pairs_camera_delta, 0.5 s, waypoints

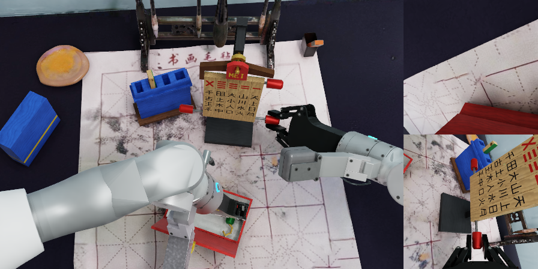R 125 -25 790, -66 -33 68, 10 -93 -35, 15. L 51 137 799, 33 33 89, -91 -14 39, 23. Camera 808, 0 -41 -91

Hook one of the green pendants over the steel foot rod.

R: position x=+0 y=+0 z=+0 rotation rx=+0.0 ry=-0.1 rz=+0.0 grip=-15 | L: position x=+0 y=+0 z=+1 rotation rx=+0.2 ry=+0.0 rz=+0.0 grip=-23
